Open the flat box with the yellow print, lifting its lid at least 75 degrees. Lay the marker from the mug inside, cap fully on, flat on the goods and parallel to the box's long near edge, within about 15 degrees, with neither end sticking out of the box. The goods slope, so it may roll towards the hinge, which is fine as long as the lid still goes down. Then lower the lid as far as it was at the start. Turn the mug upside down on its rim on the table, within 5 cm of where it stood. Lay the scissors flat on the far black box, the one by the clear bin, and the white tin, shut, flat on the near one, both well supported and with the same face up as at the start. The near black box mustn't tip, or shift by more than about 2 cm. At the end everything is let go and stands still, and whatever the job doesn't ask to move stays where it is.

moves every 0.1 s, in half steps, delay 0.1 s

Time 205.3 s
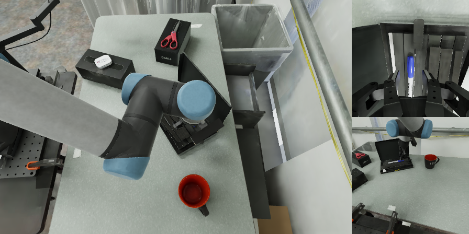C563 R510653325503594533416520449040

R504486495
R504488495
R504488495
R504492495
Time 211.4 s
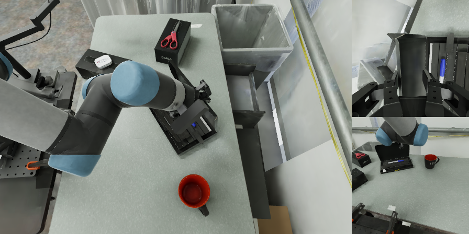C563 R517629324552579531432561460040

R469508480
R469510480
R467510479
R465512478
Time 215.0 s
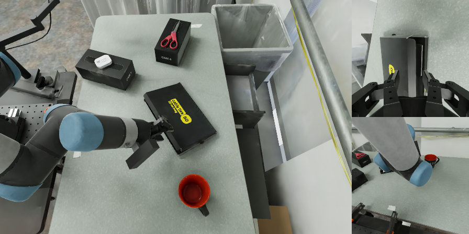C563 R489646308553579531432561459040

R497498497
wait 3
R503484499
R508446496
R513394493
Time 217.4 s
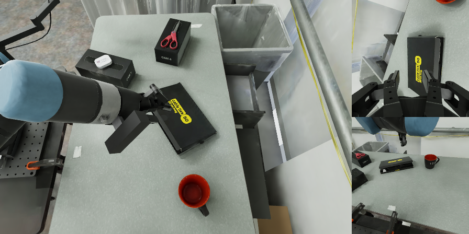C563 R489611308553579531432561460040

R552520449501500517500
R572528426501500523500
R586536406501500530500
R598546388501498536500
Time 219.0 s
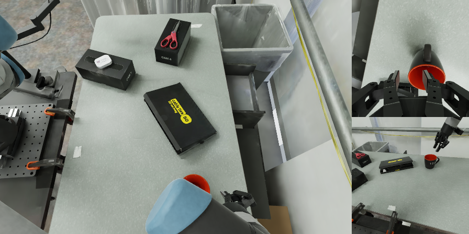C563 R523636257493592539413513453040

R488568439511490533500
R485556453509492526500
R487544469507494519500
R490532480505496512500
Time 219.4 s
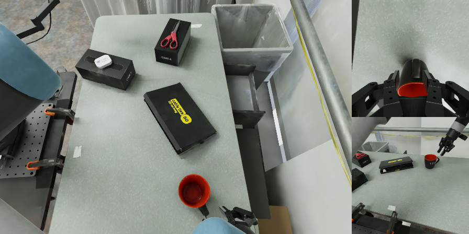C563 R522643249479588542414503450040

R493524489504498508500
R495518494503498505500
R495516496
R496514499
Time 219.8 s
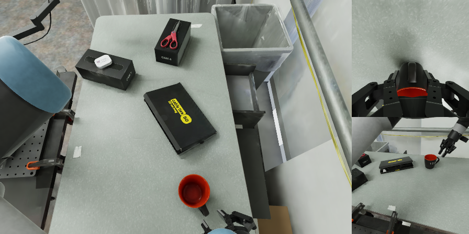C563 R522645248475587543414501449040

R496512499
R498508499
R498504499
hold
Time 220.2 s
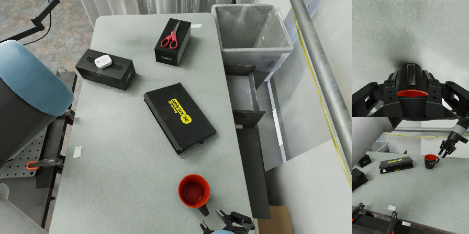C563 R521646247474586543414500448040

hold
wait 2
R498510506500500500492
R494520511500502500492
R491530514500502500492
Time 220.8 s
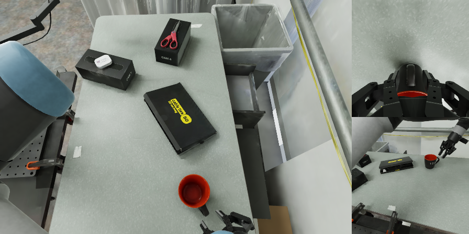C563 R521647247474586543414500448040

R490534518
R491534520
R491534522
R493528521498502499494
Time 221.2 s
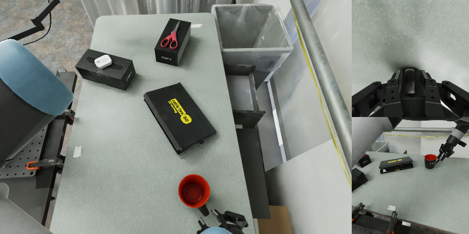C563 R519652249474586544414500449032

R494522519498500499494
R497512516498500499492
R498506514
R495498509510510503500
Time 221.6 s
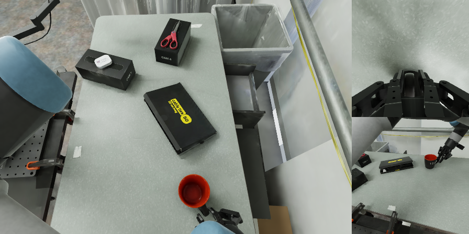C563 R518656250474586543414499449026

R491494503520520509500
R485492502529530513500
R480492496537536516500
R478494495541540517500
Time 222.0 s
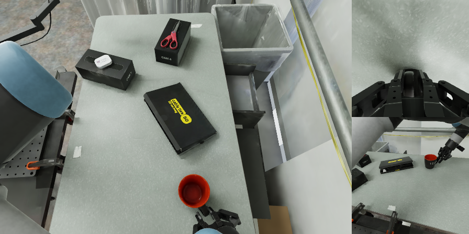C563 R517656251475582551411500455024

R477494495541540517500
R477494495543542516500
R477496495544542514500
R476496497545542510500
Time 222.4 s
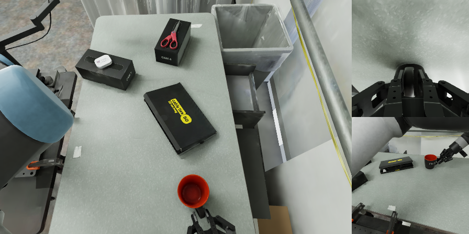C563 R514656251479571568405500470024

R476496497545542510500
R475496498546542506500
R475496500546542506500
R474498502547542504500
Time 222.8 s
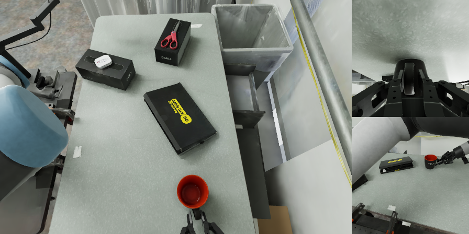C563 R511655250490556582401500487024

R474498502547542502500
R480498502535532501476
R487500502525522500476
R493500502515512500476
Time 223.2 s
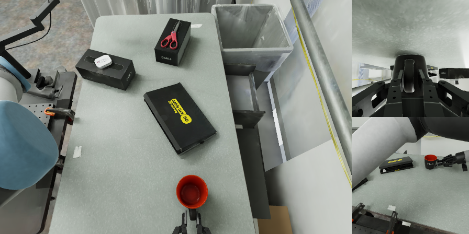C563 R508654250503540592400500504024

R496498501508506501490
R497498501504504501485
R499500502502502501485
R499500502502502501485
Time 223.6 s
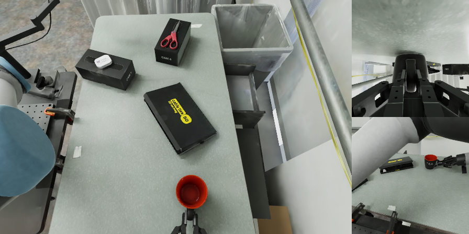C563 R508654250507536593400500508016

hold
hold
hold
hold
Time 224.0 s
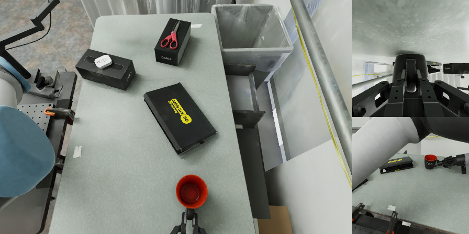C563 R507655250508535593400500508016

R501486498
R501474498
R501462498
R501452498
R503446499
R503456497
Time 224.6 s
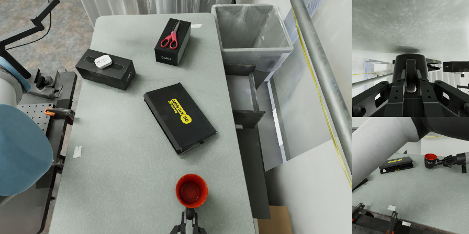C563 R507652251508535594400499508016

R503454497507498498490
R503452497518498497490
R503452497522500496490
R503452499531500495490
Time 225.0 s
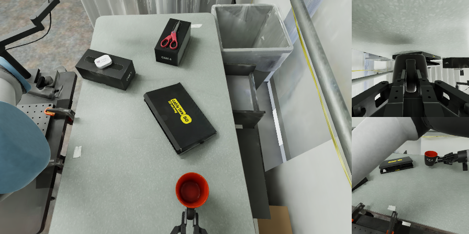C563 R507646251507532595400499508016

R503452499535500496490
R503458499533500496490
R501468498524500497490
R501480498515500498490
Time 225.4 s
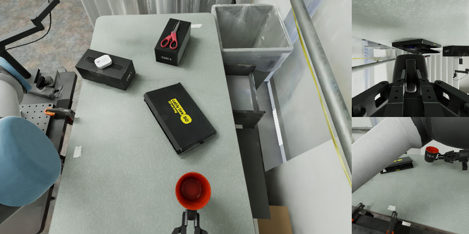C563 R507641251508519598400500508016

R501490498509500499490
hold
hold
hold
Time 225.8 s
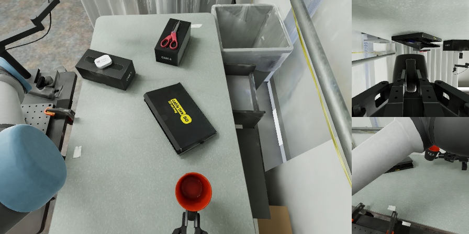C563 R507639251508514599400500508016

hold
hold
hold
hold
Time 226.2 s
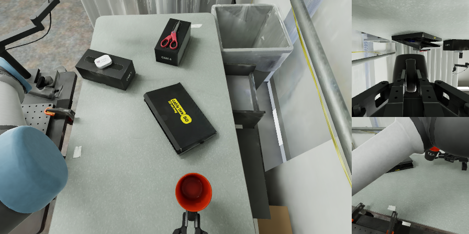C563 R508639250508513599400500508016

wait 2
R500500500498498480490
R500500500496494461490
R500500500493488416490
R500498500490484379490
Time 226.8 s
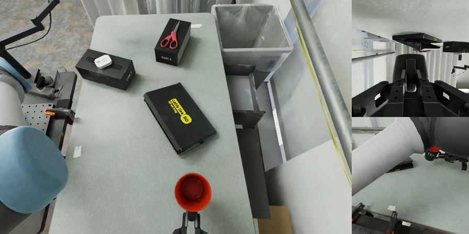C563 R508639250508514599400507507016

R499498502487478347490
R499498502487476328490
R499498502486474319490
R499496502486474313490
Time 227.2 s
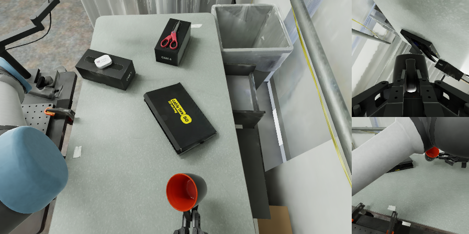C563 R508639250508514599419559498016

R499496502486472307490
R499496502485472302490
R499498502485472296490
R500498500484470292490
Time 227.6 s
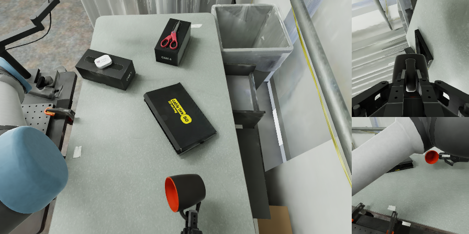C563 R508639250508514599477597488016

R500498500482470285490
R500498500481470280490
R500498500483470281490
R500498500483470281490
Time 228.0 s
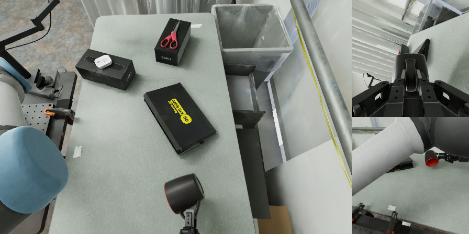C563 R508639250508514599545588484016

R500498500484472304490
R499498502486476326490
R499498502490480360490
R500498500491484395490
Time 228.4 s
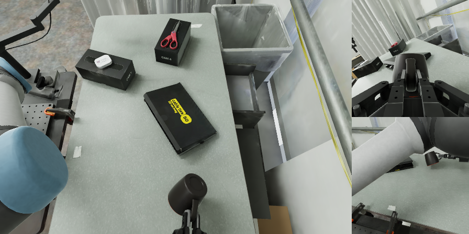C563 R508639250508514599592537488016

R500498500494490433490
R500498500497494461490
R499498502498498480490
R499498502499498491490
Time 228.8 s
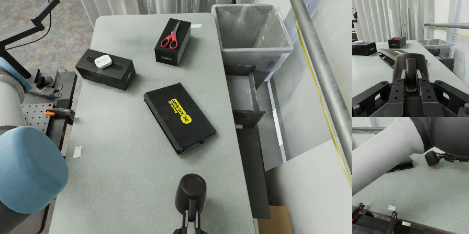C563 R508639250508514599600503492016

hold
hold
hold
hold
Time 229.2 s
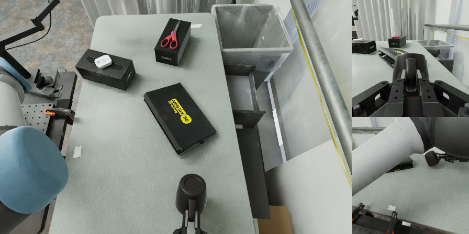C563 R508639250508514599600500492016

R503502511
R505506523
R509510532
R513514540
R513516544
R515516545
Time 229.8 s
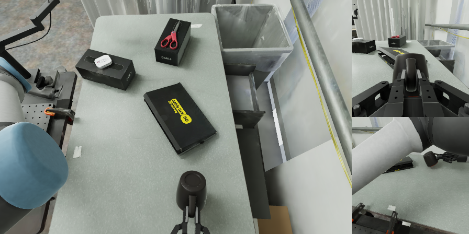C563 R508641253508514599600500492016

R514516542
R511514533
R508514521
R506516508
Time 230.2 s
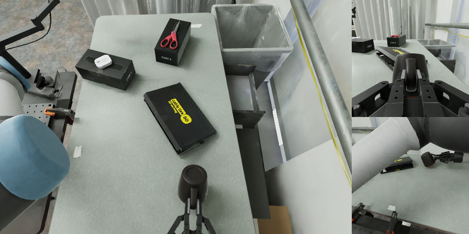C563 R510643258508514599600500492016

R503518497
R503520490
R500526485
R500528481
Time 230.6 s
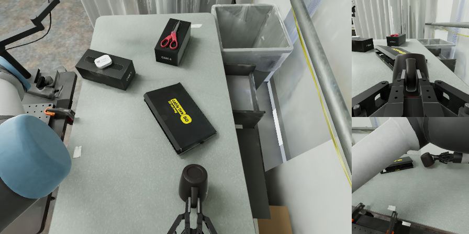C563 R510644258507514599600500493016

R498530479
R498532479
R498534479
R498536480
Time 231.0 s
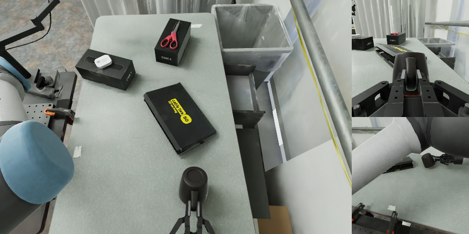C563 R510646256508515599600500492016

R498536480
R497538482
R497538482
R498538485
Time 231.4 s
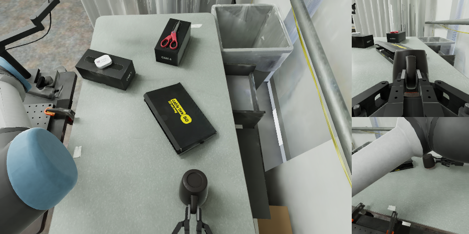C563 R510649254508515599600500492016

R498540485
R498540487
R498540487
R497534489
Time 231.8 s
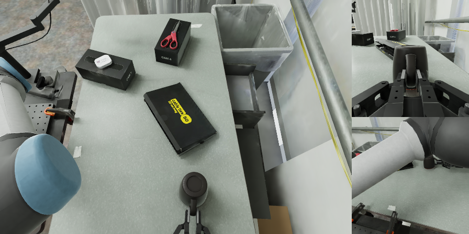C563 R510653252508515599600500492016

R499530491
R498522493502500501514
R499518496502500501509
R499514497502500501520
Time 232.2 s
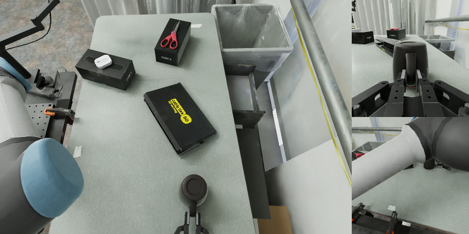C563 R510655251507514599600500493016

R499512497502502501520
R499510497502502501517
R499508497500502500515
R499496496499500502515
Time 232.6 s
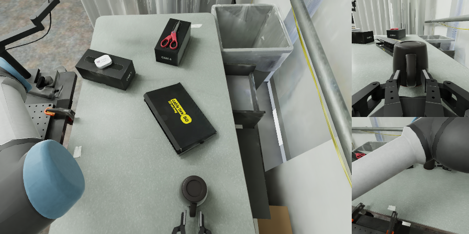C563 R510656251508514599600500492035

R498482493499500502514
R499470491499500502510
R500458487500500500510
R500458487
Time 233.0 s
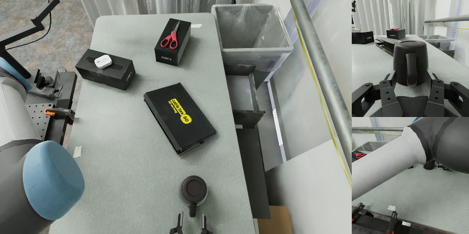C563 R509656250508514599600500492050

R502450488498500499535
R501446490498500499535
R501440492498500499535
R502438492498500499534
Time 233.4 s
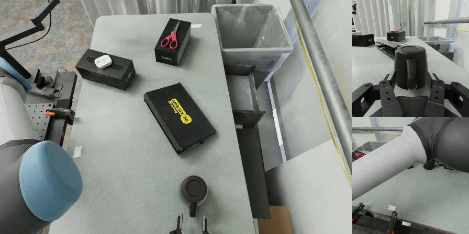C563 R509652249508513599600501492058

R502436494498500499520
R502434494498500499507
R502434494
R502440494
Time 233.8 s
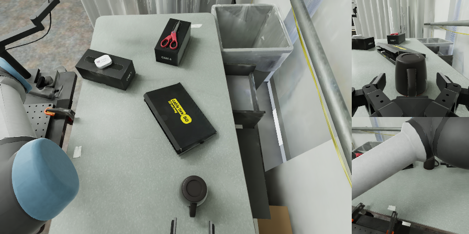C563 R509647248508513599600501492085

R502452494
R501462496
R501472496
R501478498
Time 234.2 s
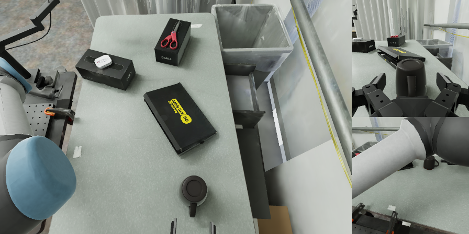C563 R509642248508513599600501492085

R501480498
R501482498
R501484498
R500488500
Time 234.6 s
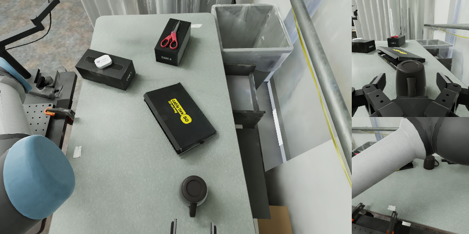C563 R509641248508514599600501492085

R500494500
hold
hold
R499504502
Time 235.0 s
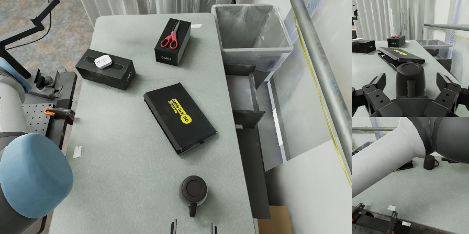C563 R509639248508514599600500492085

R499504502
R499504502
R500504500
hold
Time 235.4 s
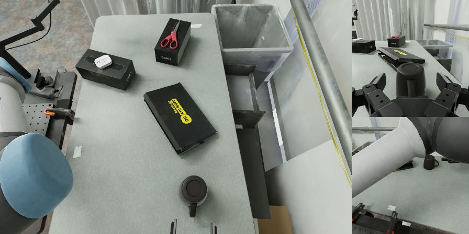C563 R509639248508514599600500492085

hold
hold
hold
hold
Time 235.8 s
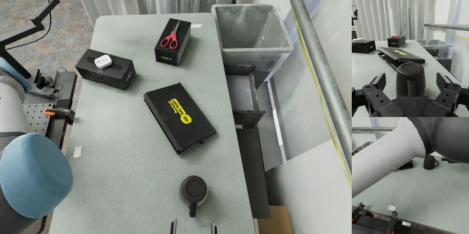C563 R509639248508514599600500492085

hold
hold
hold
hold
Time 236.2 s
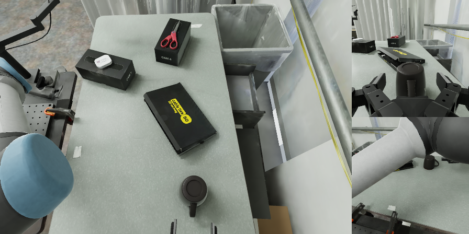C563 R509639248508514599600500492085

done
